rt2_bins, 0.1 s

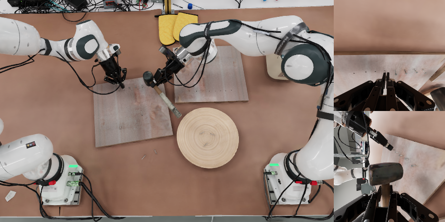R 383 83 127, -50 72 -48, 28 -39 -88, 25. L 427 260 48, -42 -31 -85, 27 -94 21, 6. Camera -97 -4 1034, 36 3 -93, -1 -100 -3

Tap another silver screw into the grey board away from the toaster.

0 128 128 128 128 128 128 254 128 128 128 128 128 128 255
